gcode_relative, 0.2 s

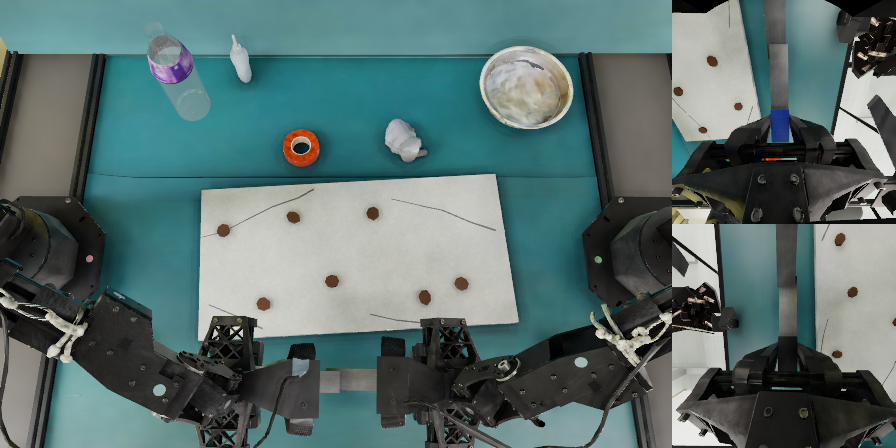R -171 -92 84, 3 39 -92, 100 0 4, 25. L -172 116 105, 2 -18 -98, -100 2 -2, 27. Camera -172 3 792, 29 1 -96, 0 -100 -1

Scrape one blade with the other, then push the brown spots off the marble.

T1 G91 G1 X0.0 Y0.0 Z0.0 A0.0 B0.0 C0.0 S0.0
T2 G91 G1 X0.4 Y9.5 Z-0.2 A0.8 B-0.3 C0.0 S0.0
